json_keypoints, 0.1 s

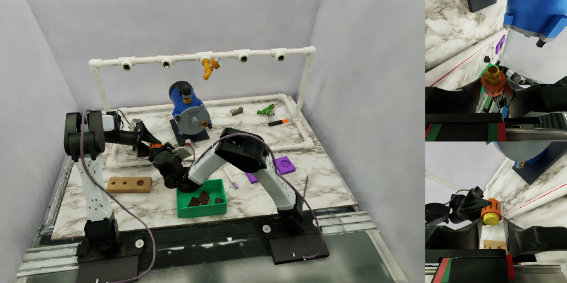R 319 138 118, 98 13 -12, -1 -62 -79, 47. L 366 156 113, 8 -93 -36, 16 -35 92, 52. Camera -425 22 886, 71 -9 -70, -12 -99 0
{"right": {"points": [201.1, 121.7, 132.7, 319.6, 158.4, 144.7, 318.8, 117.2, 92.0]}, "left": {"points": [356.6, 267.0, 156.8, 371.6, 143.0, 146.4, 360.4, 168.0, 80.0]}}

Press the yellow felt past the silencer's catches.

{"right": {"points": [185.2, 118.4, 133.5, 303.1, 156.1, 146.5, 303.3, 115.0, 94.3]}, "left": {"points": [356.6, 267.0, 156.8, 368.4, 150.2, 127.4, 363.6, 160.9, 99.1]}}
